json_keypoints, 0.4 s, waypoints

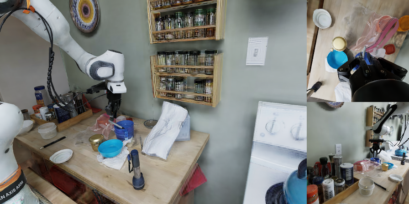R 499 34 123, -5 20 -98, 96 29 1, 25. Camera -68 -632 508, 77 54 -35, 55 -83 -8
{"arm": {"points": [505.8, 9.9, 240.7, 477.7, 27.2, 123.1, 521.0, 40.4, 123.5]}}

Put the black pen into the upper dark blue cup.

{"arm": {"points": [504.3, 8.1, 271.6, 475.4, 25.0, 154.0, 520.1, 38.9, 154.4]}}
